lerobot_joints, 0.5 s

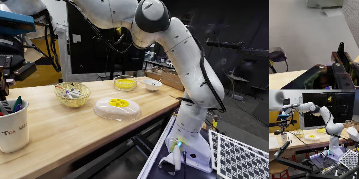R joints 6 43 35 -70 28 78 63, 417 460 192, -79 34 -52, 42 91 -3, 10. Camera 47 514 334, 42 -83 -36, -85 -50 16
{"j1.pos": 6.0, "j2.pos": 43.3, "j3.pos": 35.3, "j4.pos": -69.8, "j5.pos": 27.9, "j6.pos": 77.6, "j7.pos": 62.6, "grip.pos": 11}

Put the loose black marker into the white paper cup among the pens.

{"j1.pos": 7.0, "j2.pos": 47.5, "j3.pos": 34.7, "j4.pos": -66.9, "j5.pos": 26.8, "j6.pos": 78.0, "j7.pos": 60.1, "grip.pos": 0}
